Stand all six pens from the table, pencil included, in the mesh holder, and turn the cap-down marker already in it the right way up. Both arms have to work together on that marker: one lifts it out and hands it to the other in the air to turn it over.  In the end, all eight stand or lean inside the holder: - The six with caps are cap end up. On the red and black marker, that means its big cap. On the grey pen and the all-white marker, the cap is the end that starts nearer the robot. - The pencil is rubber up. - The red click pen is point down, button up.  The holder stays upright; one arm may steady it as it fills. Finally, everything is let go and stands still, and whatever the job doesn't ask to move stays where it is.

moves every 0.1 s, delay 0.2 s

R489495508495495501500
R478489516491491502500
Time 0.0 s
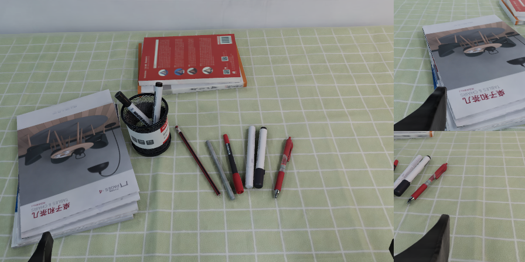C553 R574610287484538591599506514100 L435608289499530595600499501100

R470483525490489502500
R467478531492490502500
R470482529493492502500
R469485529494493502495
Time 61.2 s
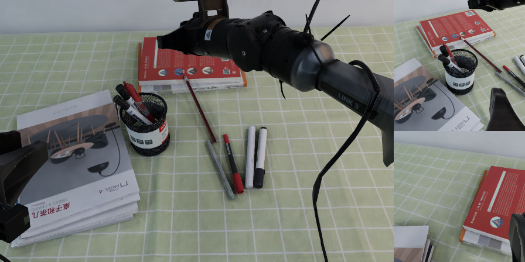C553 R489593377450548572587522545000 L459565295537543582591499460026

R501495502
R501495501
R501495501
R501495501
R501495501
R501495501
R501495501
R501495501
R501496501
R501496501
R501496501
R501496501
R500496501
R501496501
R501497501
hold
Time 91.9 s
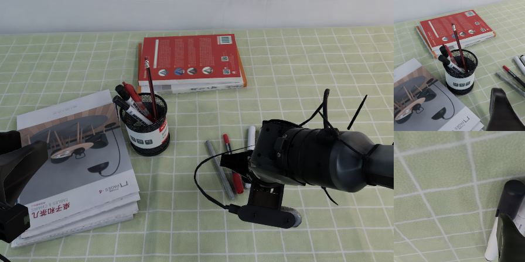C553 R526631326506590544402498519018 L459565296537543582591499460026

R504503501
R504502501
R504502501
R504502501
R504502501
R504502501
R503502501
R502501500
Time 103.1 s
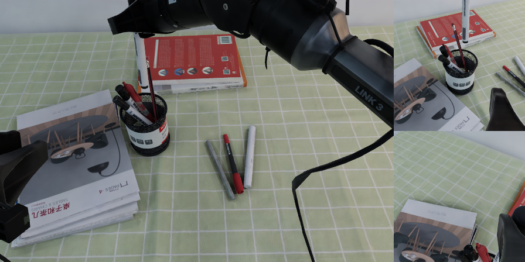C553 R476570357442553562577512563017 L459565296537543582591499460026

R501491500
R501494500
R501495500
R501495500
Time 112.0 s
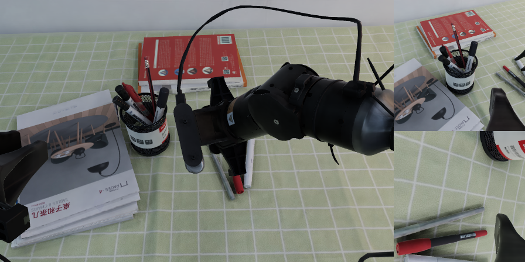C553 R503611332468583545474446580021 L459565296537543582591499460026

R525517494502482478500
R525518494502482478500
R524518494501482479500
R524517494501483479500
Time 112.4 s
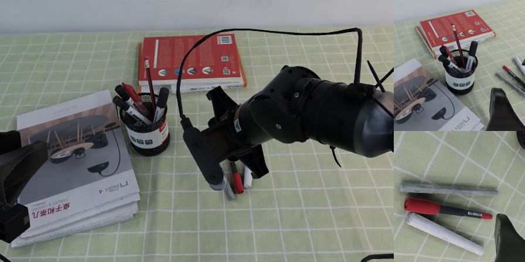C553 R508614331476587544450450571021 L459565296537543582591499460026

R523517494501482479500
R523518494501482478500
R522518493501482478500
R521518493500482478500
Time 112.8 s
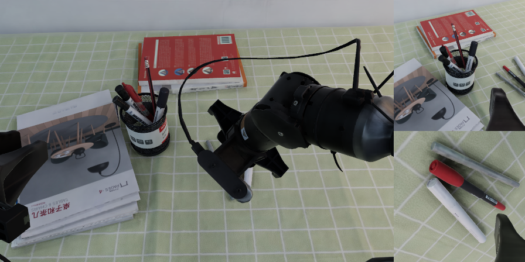C553 R515617330486589543426462555021 L459565296537543582591499460026

R518519493500482478500
R517519494499481478500
R515521494499481478500
R514521494499481478500
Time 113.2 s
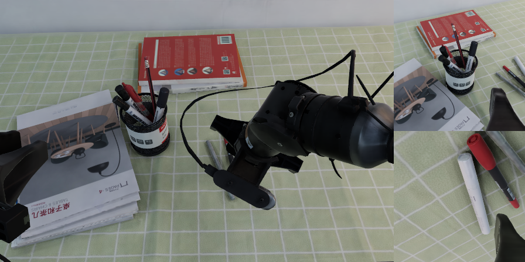C553 R519620329495590544410477537021 L459565296537543582591499460026

R511521495499486483500
R509520496499491487500
R508519496498495491500
R507519496498496492500
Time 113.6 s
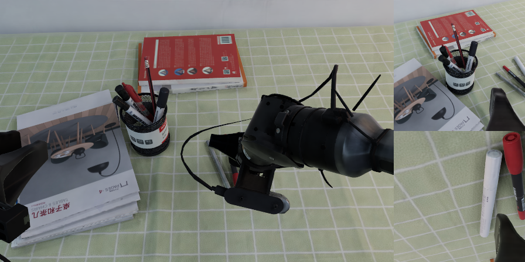C553 R521624329501589545402491520021 L459565296537543582591499460026

R506518496498496493500
R505518497498496493500
R504515497498498495500
R505512497498499495500
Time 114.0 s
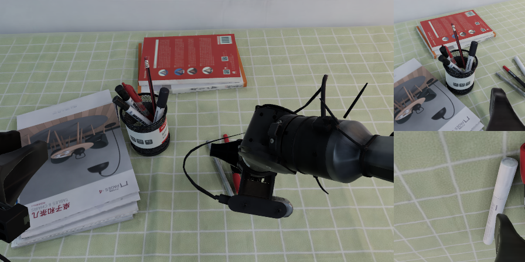C553 R522627328504589545401496516021 L459565296537543582591499460026

R505509496498499496500
R505509496498500497500
R505509496498500497500
R504508497498500497500
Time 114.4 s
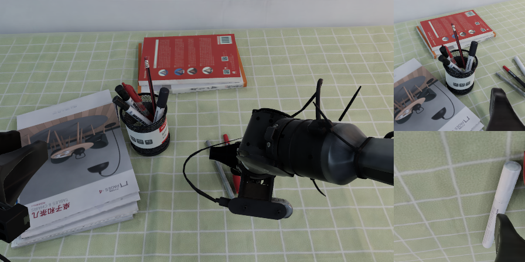C553 R522628328504589545401497515021 L459565296537543582591499460026

R504508497498500497500
R504507497498500497500
R504508497498500497500
R504507497498500497500
R504507497498500497500
R504507497498500497500
R504507497498500497500
R504507497498500497500
R504507498499500497500
R503505498
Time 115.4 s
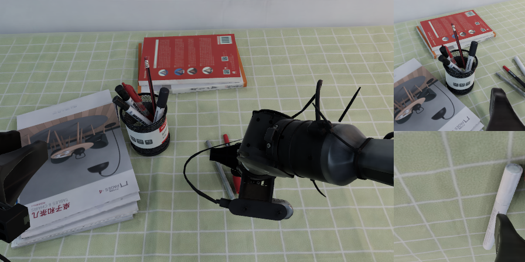C553 R522628328505589545401498515021 L459565296537543582591499460026

R503503499
R502502499
R502502499
R502502499
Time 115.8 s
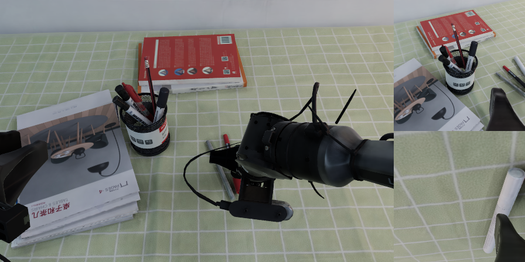C553 R522629328505589545401499514021 L459565296537543582591499460026

R502502499
R502502499
R502502499
R502501499
R502501500
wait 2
R501503500
R501506499499502500500
R501508499
R500508499
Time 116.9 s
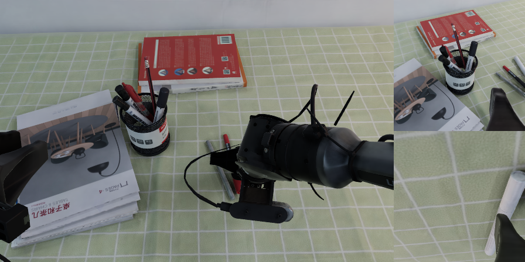C553 R523630328506589544401500515021 L459565296537543582591499460026

R500508500
R499509501
R498509501
R497509501
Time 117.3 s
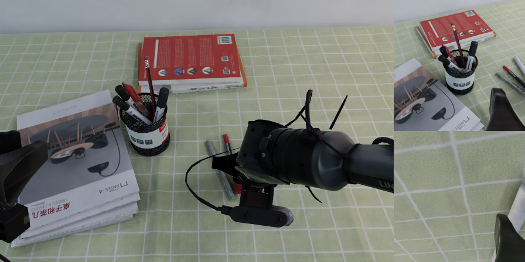C553 R524633327508590543401501516021 L459565296537543582591499460026

R497508501
R497508502
R498510501
R500512500
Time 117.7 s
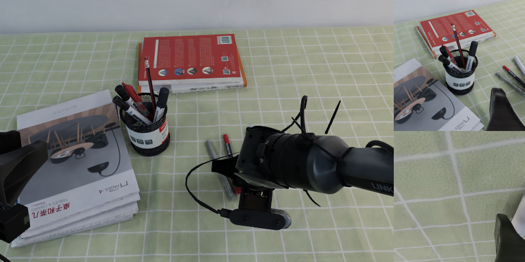C553 R523635327508590544401500516021 L459565296537543582591499460026

R501511499
R503510498
R503507498
R501502500
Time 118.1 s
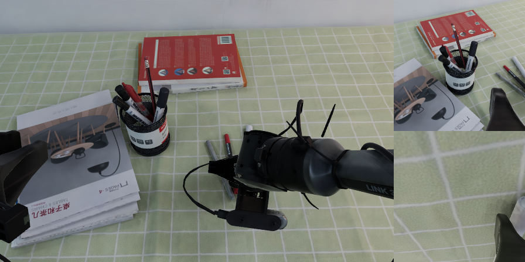C553 R522637328506589545401499515021 L459565296537543582591499460026

hold
hold
hold
hold
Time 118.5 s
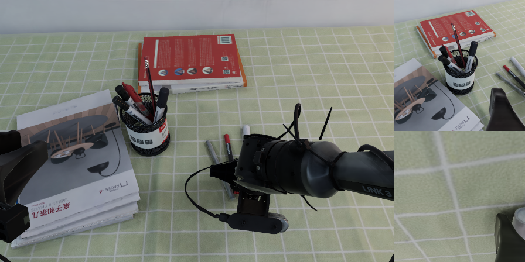C553 R522638327507590544401500515021 L459565296537543582591499460026

R500500501500501500495
R500500501500501500495
R500500501500501500492
R500499501501501501493
R500499501501501501494
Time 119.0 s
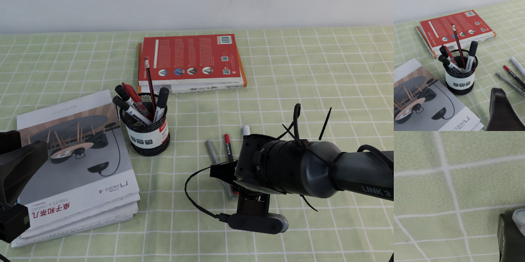C553 R522639327507590544401500515016 L459565296537543582591499460026

R499499501500500500494
R500499500500500500495
R500499500500500500506
R499487500
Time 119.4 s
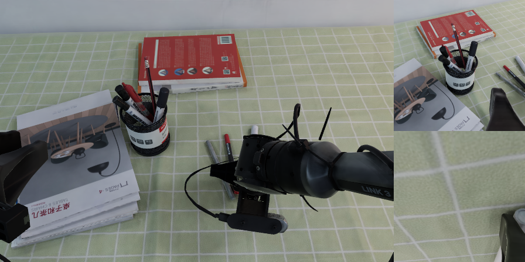C553 R523639327507590544401500517014 L459565296537543582591499460026

R499474500
R490465505502503507500
R479460510505507515500
R472460513506510520500
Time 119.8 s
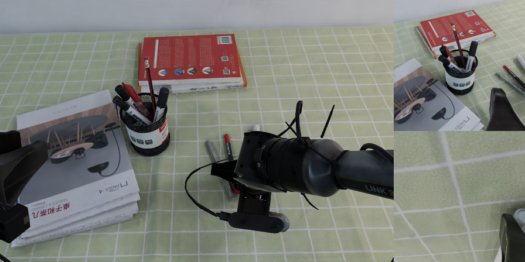C553 R523635327507590543402500518014 L459565296537543582591499460026

R471461514506512523500
R470460514506512524500
R470459513506512525500
R470458512505512526500
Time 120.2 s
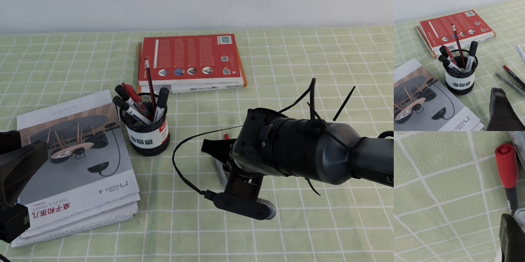C553 R515625330495588548406480528014 L459565296537543582591499460026

R470457511504512526500
R471457510503512527500
R472456510503512527500
R474456509502511527500
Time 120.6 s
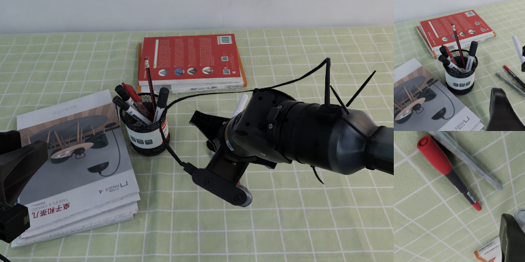C553 R507615333481583553418457538014 L459565296537543582591499460026

R474455508502511527500
R475455507501511527500
R476455507501511527500
R477455506500510527500
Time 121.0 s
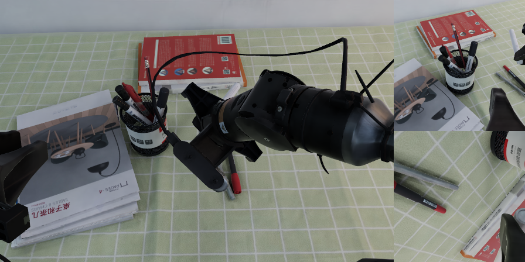C553 R500605335469576557437439547014 L459565296537543582591499460026

R477454504499510528500
R478454503499510528500
R479454503498510528500
R480454502498509528500
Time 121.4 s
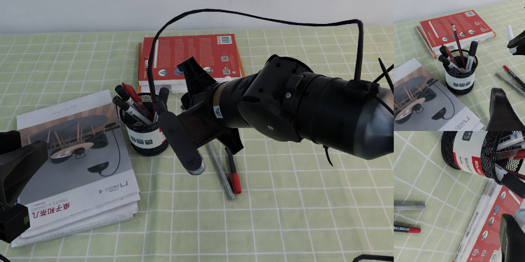C553 R494596336458568560460427555014 L459565296537543582591499460026

R481454501497508528500
R482454500496508529500
R483455500496508529500
R485455501496508529500
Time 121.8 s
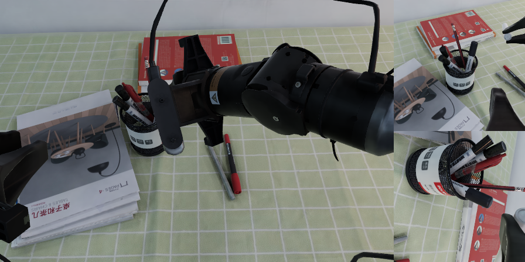C553 R489588337448559562485422561014 L459565296537543582591499460026

R486456500495508528500
R487457499494507528500
R488457499494507528500
R490458499494507528500
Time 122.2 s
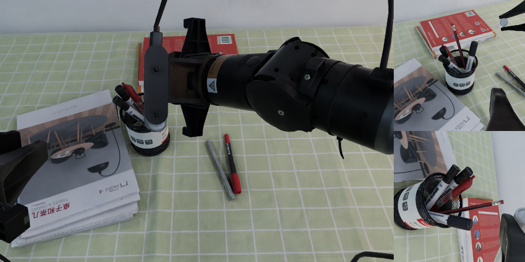C553 R485580337441549564511427567014 L459565296537543582591499460026

R491459498493507528500
R493461498493506528500
R494463498492506528500
R495467498491506527500
